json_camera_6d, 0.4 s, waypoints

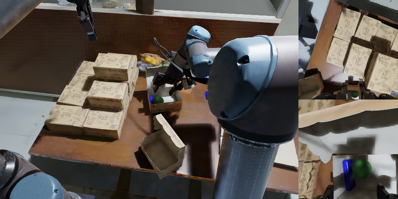R 61 -33 921, -39 65 66, 91 18 37, 73. L -181 -206 647, 8 66 75, -19 -73 66, 20. Camera 764, -1 -67 -74
{"right": {"position": [0.061, -0.033, 0.921], "rotation": [-0.120, -0.744, 0.658, 0.914, 0.175, 0.365], "gripper": 0.073}, "left": {"position": [-0.181, -0.206, 0.647], "rotation": [-0.979, 0.192, -0.065, -0.186, -0.728, 0.660], "gripper": 0.020}}

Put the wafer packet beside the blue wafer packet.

{"right": {"position": [0.031, -0.015, 0.914], "rotation": [-0.141, -0.741, 0.657, 0.880, 0.211, 0.426], "gripper": 0.072}, "left": {"position": [-0.181, -0.206, 0.647], "rotation": [-0.979, 0.192, -0.066, -0.187, -0.728, 0.659], "gripper": 0.020}}
